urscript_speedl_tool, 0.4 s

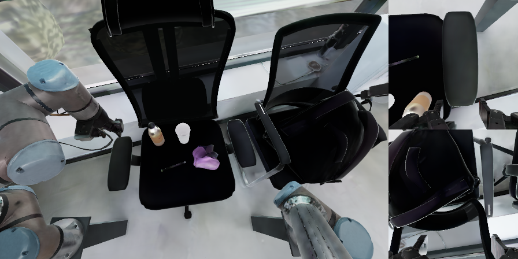R 534 349 301, 1 88 48, -100 2 -2, 88. L -324 550 270, -4 100 3, -100 -4 -7, 54. Camera 950, 0 88 47, 100 0 0

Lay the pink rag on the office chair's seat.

speedl(in_tool([0.000, 0.000, 0.000, 0.00, 0.00, 0.00]), a=5) # right
rq_move(0) # right
speedl(in_tool([-0.034, 0.067, -0.042, 0.00, 0.02, -0.28]), a=5) # left
rq_move(97) # left
